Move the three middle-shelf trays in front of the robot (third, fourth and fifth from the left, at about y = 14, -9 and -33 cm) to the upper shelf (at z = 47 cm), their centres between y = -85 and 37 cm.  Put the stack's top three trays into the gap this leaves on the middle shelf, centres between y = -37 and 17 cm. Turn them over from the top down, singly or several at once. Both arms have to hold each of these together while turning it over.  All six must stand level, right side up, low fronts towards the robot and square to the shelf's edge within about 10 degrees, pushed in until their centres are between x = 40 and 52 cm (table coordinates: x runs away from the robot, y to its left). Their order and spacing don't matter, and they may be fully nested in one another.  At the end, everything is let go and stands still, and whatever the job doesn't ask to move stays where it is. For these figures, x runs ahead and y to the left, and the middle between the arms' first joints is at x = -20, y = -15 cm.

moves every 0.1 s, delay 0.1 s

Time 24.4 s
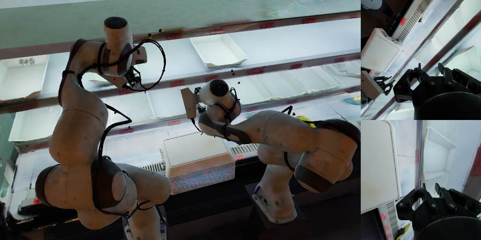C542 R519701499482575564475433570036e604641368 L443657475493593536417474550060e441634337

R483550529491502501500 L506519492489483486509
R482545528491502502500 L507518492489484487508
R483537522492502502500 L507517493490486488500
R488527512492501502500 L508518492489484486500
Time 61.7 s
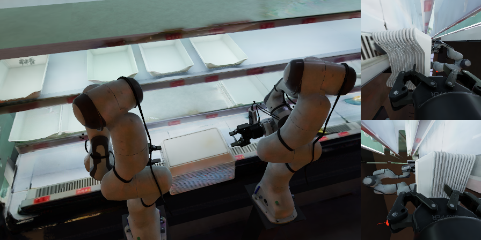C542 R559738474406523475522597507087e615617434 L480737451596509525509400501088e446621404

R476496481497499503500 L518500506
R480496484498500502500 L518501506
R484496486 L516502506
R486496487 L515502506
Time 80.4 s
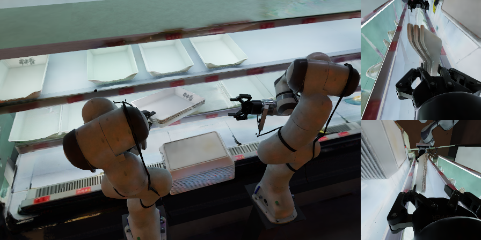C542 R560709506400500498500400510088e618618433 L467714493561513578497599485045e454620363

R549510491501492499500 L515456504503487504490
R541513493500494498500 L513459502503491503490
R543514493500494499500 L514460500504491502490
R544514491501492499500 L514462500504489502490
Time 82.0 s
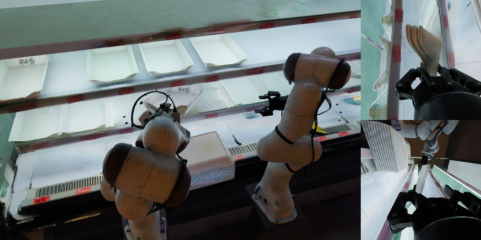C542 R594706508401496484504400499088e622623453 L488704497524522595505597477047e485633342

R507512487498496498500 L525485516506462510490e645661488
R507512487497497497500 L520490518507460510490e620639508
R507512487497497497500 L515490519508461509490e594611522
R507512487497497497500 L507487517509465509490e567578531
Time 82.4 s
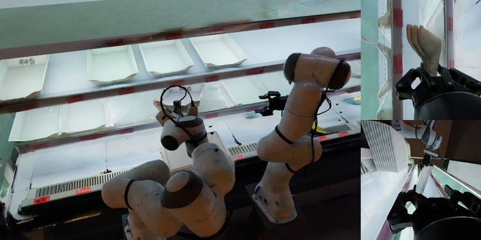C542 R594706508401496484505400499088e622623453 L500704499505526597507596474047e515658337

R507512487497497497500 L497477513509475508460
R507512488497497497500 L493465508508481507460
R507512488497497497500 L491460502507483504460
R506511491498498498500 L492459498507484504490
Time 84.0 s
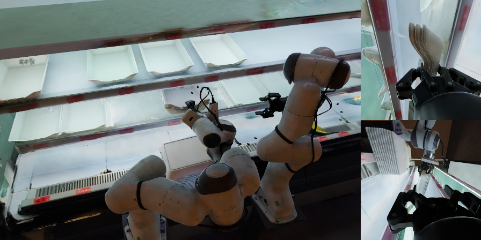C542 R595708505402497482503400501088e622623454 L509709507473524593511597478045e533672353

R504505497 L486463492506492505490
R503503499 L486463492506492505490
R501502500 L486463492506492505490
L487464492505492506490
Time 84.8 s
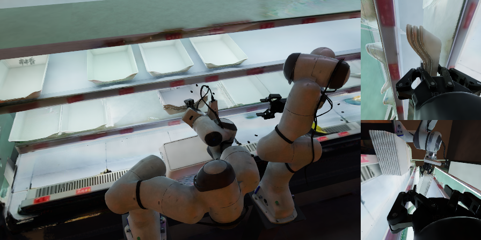C542 R596710505402498481502400502088e623623455 L507706506470524592513597480046e532669354

L493476496505496507490
L493476496505496507490
L493476496505497507490
L494482509502497506490
L494489523500498505490
L495491528499498505490
L494498537497499504490
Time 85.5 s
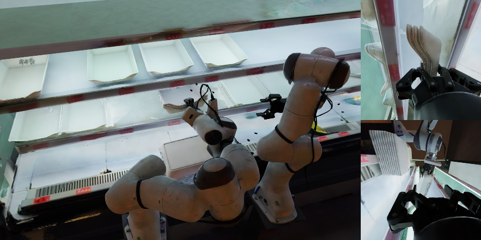C542 R596710505402498481502400502088e623623455 L507705509469524592514597479046e533668356

L494505541495500504490
L495507534495500504490
L494513534493501503490
L494517533491502502490
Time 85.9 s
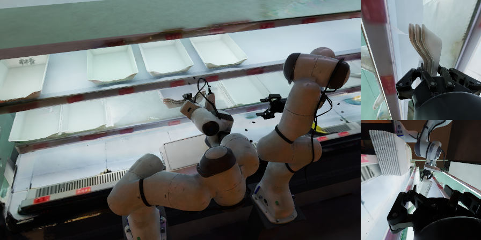C542 R596710505402498481502400502088e623623455 L505707520469527591514596477045e535667367

L496516525492502502490
L496519524491502501490
L497521521491502500490
L499524518490503500490
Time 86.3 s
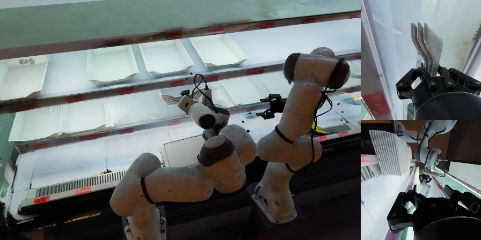C542 R596709505402498481502400502088e623623455 L502710529470530590514595473044e536666377

L500525515490503500490
L501524511490503500490
L503523507490503500490
L505521504491503500490
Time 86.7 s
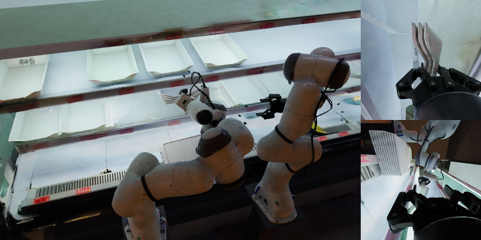C542 R596709505402498481502400502088e623623455 L500714534470535589515594468043e535664384

L506520502491503499490
L507520500492503499490
L507520499492503499490e489481511
L506520499492503500490
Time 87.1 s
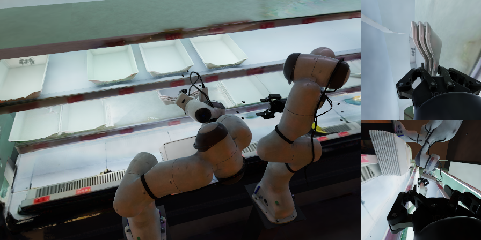C542 R596709505402498481502400502088e623623455 L500717536471538588516592465041e534661387

L506516499493503500490
L507514498494503500490
L507514497494503500490
L507514496494503500490
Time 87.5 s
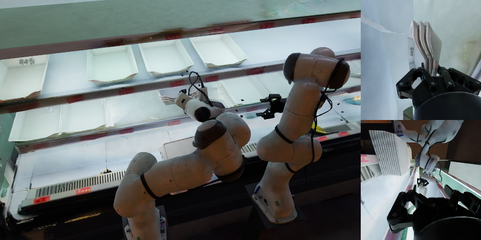C542 R596710505402498481502400502088e623623455 L500718537471540587516592464041e533660389

L507514495494503500490
L508514495494503500490
L508514495494503500490
L507514495494503500490
L508517495493503500490
L508520495492503500490
L508523495490503499490
L508527495489503499490
L508527494488503498490
L508527493488503498490
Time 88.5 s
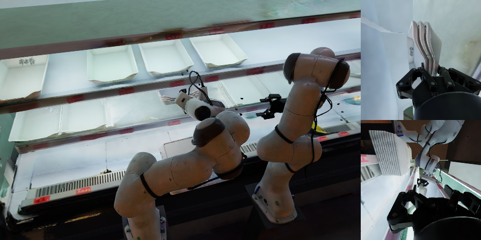C542 R596710505402498481502400502088e623623455 L499718538471541586516591462041e533659390

L509525492489504497490
L509523493489504497490
L509521494490504497490
L509519495491504497490
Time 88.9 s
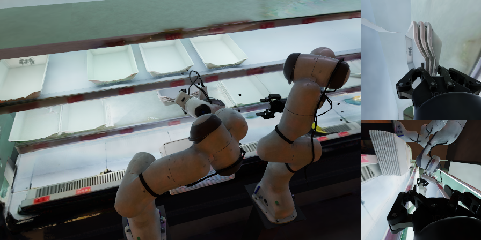C542 R596709505402498481502400502088e623623455 L499719537470543585516590460042e531656392

L509517496491504497490
L509516497492504497490
L509516497492504497490
L510515498492504496490
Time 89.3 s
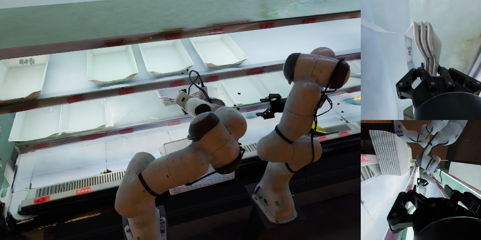C542 R596709505402498481502400501088e623623454 L499719536470544585515590459043e530655392

L510515498493504496490
L510515498493504496490
L510515498493504496490
L510515498493504496490
L510515498493504496490
L510515498493504496490
L510516496494504497490
L511517494495504497490
L511518492496504497514
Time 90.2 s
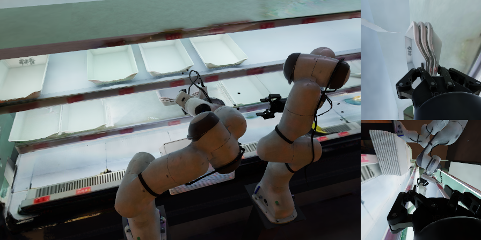C542 R596709505402498481502400501088e623623454 L499719536470544585515590458043e530654392

L512518491497504498500
L512518489497504498500
L511516487497503498500
L508511486497502500492
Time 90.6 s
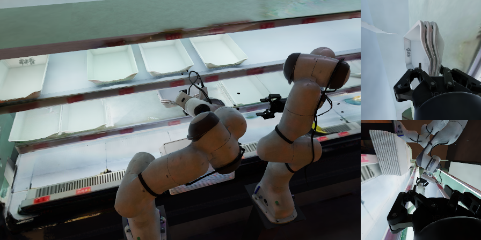C542 R596709505402498481502400501088e623623454 L500721536473546585517589457057e530654392

L508507486498501500493
L508505487497501500495
L507504488497501500500
L507503488497501500500
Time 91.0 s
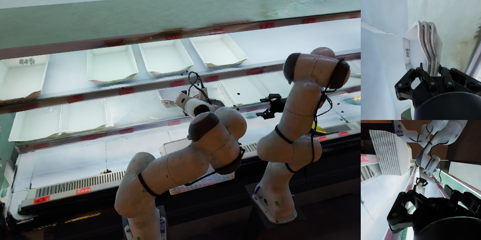C542 R596709505402498481502400501088e623623454 L501721536473546585517589457051e530654392

L507502488496501500500
L507502488496501500500
L507502488496501500500
L507502488496501501500
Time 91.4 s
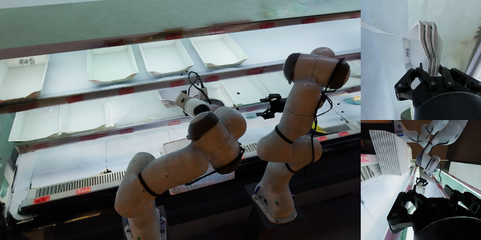C542 R596709505402498481502400501088e623623454 L500721536473546585518589457051e529654392

L507503488496502501500
L507503488496502502500
L507503488496502502500
L507503488496502502500
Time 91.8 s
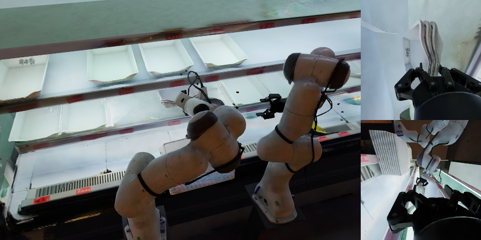C542 R596709505402498481502400501088e623623454 L500721536474547584519588457051e529653392

L507503488496502502500
L507507488495502502500
L507511488494502501500
L508512488492502501500
L508512487490502500500
L508509488489503500500
L508505489489503500500
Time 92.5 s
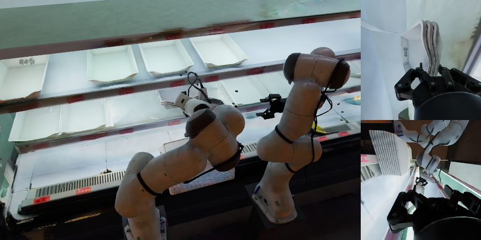C542 R596709505402498481502400502088e623623454 L501723534473549583520587455051e527651393

L500500500500500500500
hold
L501500501
L500500500
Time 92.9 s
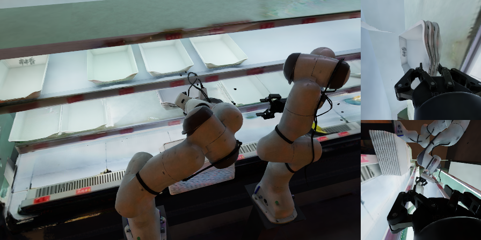C542 R596709505402498481502400502088e623623454 L501724534473551582520586453051e526649394

L500501499
L500502498
L500502498
L500503497
L500503497
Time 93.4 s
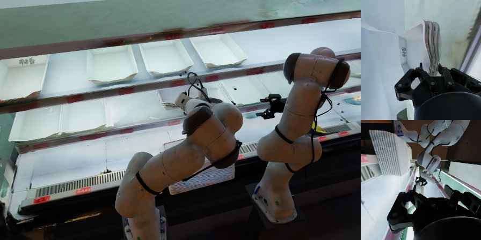C542 R596709505402498481502400502088e623623454 L501724534474551582521586453051e526649394

L500504496
L500505496
L500505495
L501506495
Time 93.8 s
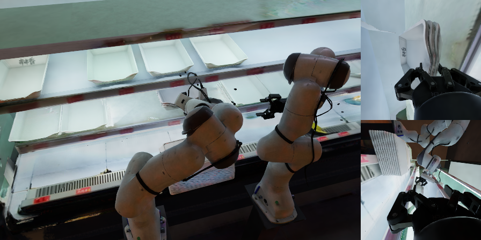C542 R596709505402498481502400502088e623623454 L501724534474551582522586453051e526649393

L501505495
L501505495
L501505495
L501505495
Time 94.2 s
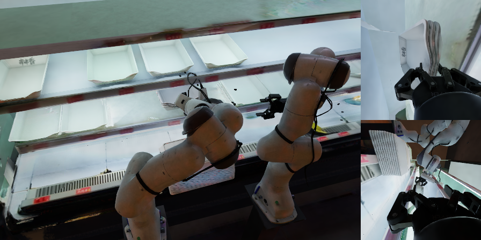C542 R596709505402498481502400502088e623623454 L501724534474551582523586454051e526650393

L501506491500503506500
L502506488499505510500
L504505484499505510500
L506503481500505509500
L510501478499505508500
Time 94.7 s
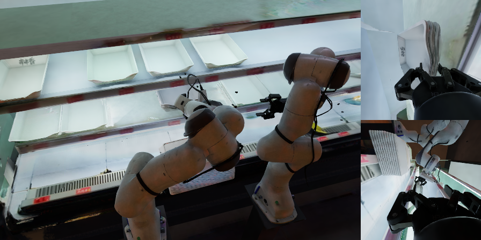C542 R596709505402498481502400502088e623623454 L500726532474551582520586453051e527651392

L511501475499505506500
L512499471498505505500
L512497467498505504500
L513492461498505504500
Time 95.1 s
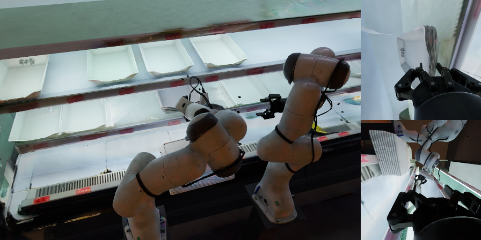C542 R596709505402498481502400502088e623623454 L502725528475550583516587453051e528651386

L513493454498505503500
L513499447498505504500
L512503445499505504500
L510507448499505503500
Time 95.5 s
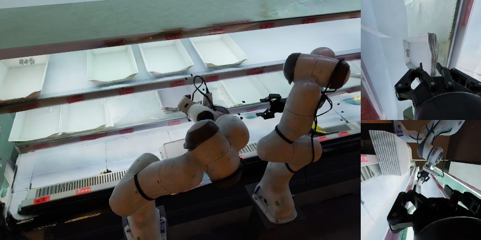C542 R596709505402498481502400502088e623623454 L506717520476546586513589456051e526650375

L506511460499503503500
L502511467500502503500
L499511473501501504500
L498510475502501505500
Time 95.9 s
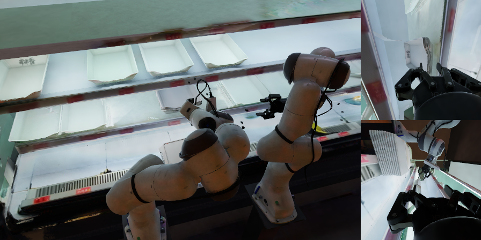C542 R596709505402498481502400502088e623623454 L510715511480545587512589457051e524649365

L498510476502501505500
L499510476502501505500
L498510477502501505500
L498510478502501505500
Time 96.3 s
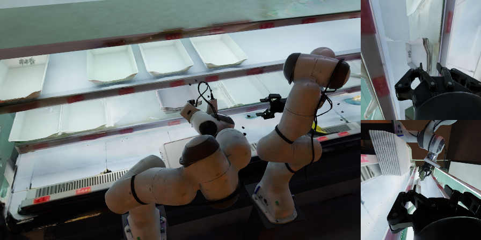C542 R596709505402498481502400502088e623623454 L511713507480542588511591459051e524651360

L497510479502501505500
L496511480501501504500
L495513483500501504500
L495514485499501504500
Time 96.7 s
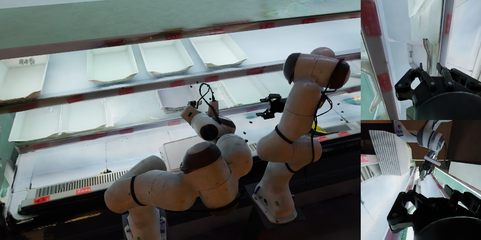C542 R596709505402498481502400502088e623623454 L512712505480540590510592462051e524653356

L495515487499501504500
L495516489499501504500
L495516489499501504500
L495516489499501504500
L496517489498501504500
